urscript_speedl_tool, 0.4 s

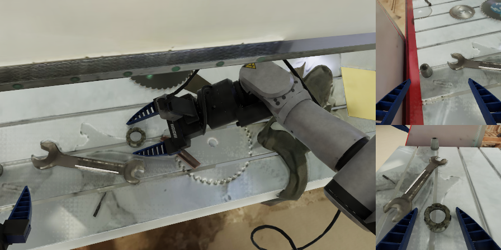R -15 589 209, -85 46 -24, -28 -1 96, 66. L -244 517 67, -4 60 80, 100 2 3, 102. Camera 603, 16 91 38, 99 -17 0

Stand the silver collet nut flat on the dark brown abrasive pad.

speedl(in_tool([-0.002, 0.000, 0.003, 0.01, 0.00, 0.01]), a=5) # right
rq_move(230) # right
speedl(in_tool([0.000, 0.000, 0.000, 0.00, 0.00, 0.00]), a=5) # left
rq_move(0) # left
